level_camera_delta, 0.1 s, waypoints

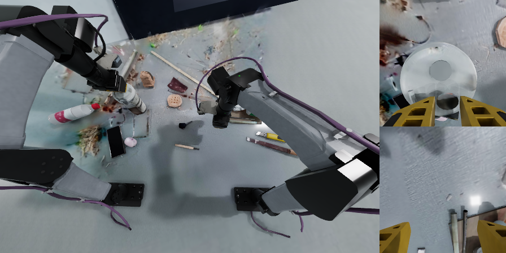R 126 473 185, 3 100 2, 17 -3 98, 63. L -293 364 268, 1 98 18, 100 0 -7, 20. Camera 571, -2 96 28, 100 2 0

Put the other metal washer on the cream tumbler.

R466488466508502501490 L497494500502501500497
